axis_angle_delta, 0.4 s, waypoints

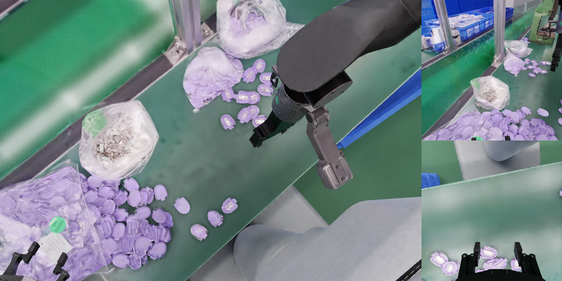R 229 -148 57, -6 13 -99, 19 98 12, 52. L 314 287 139, 45 -79 -43, -87 -50 0, 44. Camera 200 41 760, 14 -13 -98, -66 -75 1

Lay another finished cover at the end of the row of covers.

right position: 2.6 -10.9 0.0; rotation: -0.25 -0.17 0.95 27.5; gripper: 5.3
left position: 0.0 0.0 0.0; rotation: 0.75 -0.66 0.08 0.1; gripper: 4.4
